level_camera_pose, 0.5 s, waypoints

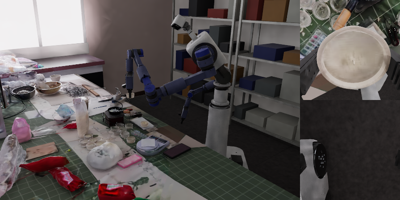R 317 1106 2440, -23 97 6, 18 -2 98, 82. L -135 604 1764, 0 100 0, -1 0 100, 56. Base. Head 26 61. Camera 839, 0 34 94, 100 0 0
R579777860477597506518498598082 L466651691500600500499500600056 B500500500 E500500

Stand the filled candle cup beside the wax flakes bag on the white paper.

R579777860477597506518498598081 L477695702500600499499501600044 E500499
